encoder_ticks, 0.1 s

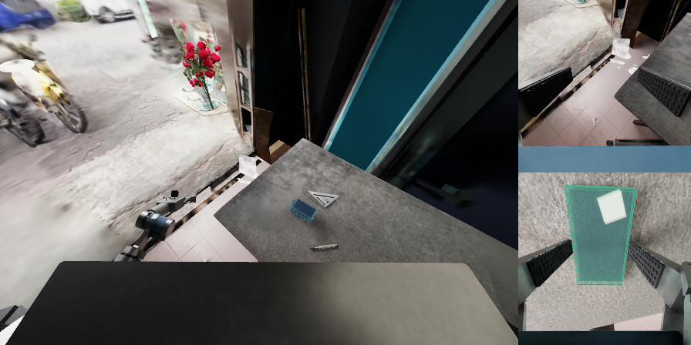R joints 101 -82 -59 -24 1 39 30, 204 -447 11, -1 0 -100, -89 -46 1, 82. L joints -79 -90 104 -101 18 46 -20, 560 392 364, 72 1 -70, 1 -100 -1, 93. Torso joints 414. Base. Camera 52 2 1166, 64 0 -77, 0 -100 0
3201,1115,1382,1773,2057,2487,2388,82,1147,1022,3235,903,2247,2573,1818,93,414,0,0,2048

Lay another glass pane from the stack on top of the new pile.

3201,1115,1381,1770,2050,2487,2394,93,1147,1022,3235,903,2247,2573,1818,93,414,0,0,2048
